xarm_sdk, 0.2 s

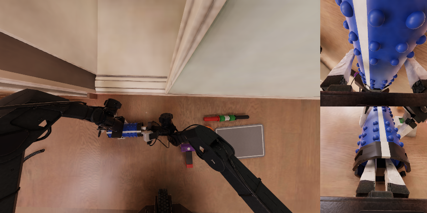R 203 131 44, -2 97 -24, 100 3 4, 13. L 205 212 49, -47 -20 -86, 87 3 -49, 76. Camera 357 7 605, -3 0 -100, -1 -100 0
right.set_servo_cartesian([202.9, 131.4, 43.8, 170.1, -75.8, 101.2])
right.set_gripper_position(111)
left.set_servo_cartesian([204.7, 212.2, 49.2, -150.2, 9.2, 97.2])
left.set_gripper_position(641)

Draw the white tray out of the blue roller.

right.set_servo_cartesian([205.5, 95.6, 42.8, 171.4, -75.5, 100.1])
right.set_gripper_position(0)
left.set_servo_cartesian([204.3, 212.9, 48.2, -150.3, 9.1, 97.2])
left.set_gripper_position(300)
